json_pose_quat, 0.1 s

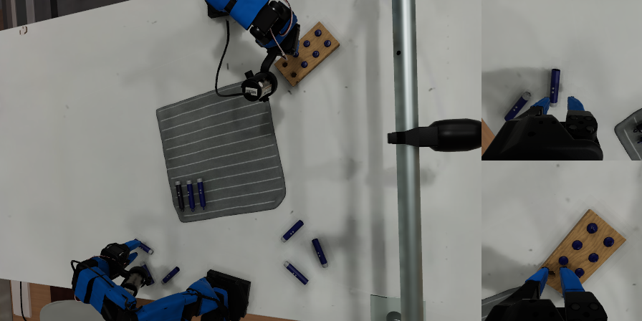R -139 -191 51, 2 -1 -100, -98 19 -2, 14. L 219 238 45, -2 1 -100, -32 -95 0, 23. Camera -263 -25 665, 34 7 -94, -94 -1 -34
{"right": {"position": [-0.139, -0.191, 0.051], "rotation": [0.002, -0.636, 0.772, -0.010], "gripper": 0.014}, "left": {"position": [0.219, 0.238, 0.045], "rotation": [0.002, -0.987, 0.163, 0.010], "gripper": 0.023}}

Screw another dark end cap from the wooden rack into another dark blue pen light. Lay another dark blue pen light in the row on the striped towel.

{"right": {"position": [-0.143, -0.188, 0.049], "rotation": [0.002, -0.637, 0.771, -0.008]}, "left": {"position": [0.223, 0.242, 0.041], "rotation": [0.002, -0.983, 0.183, 0.010], "gripper": 0.024}}
